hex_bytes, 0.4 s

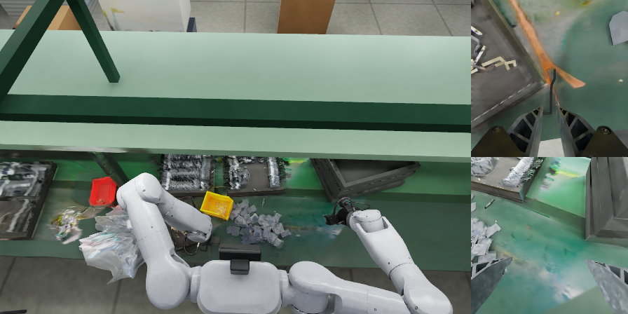R 412 1190 433, -20 84 50, 94 2 35, 82. L -153 1341 335, -1 100 1, 98 1 -19, 15. Camera 1382, -1 86 52, 100 1 0

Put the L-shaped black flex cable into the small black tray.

80080080080080080001980781F92D7F68007F7CE6
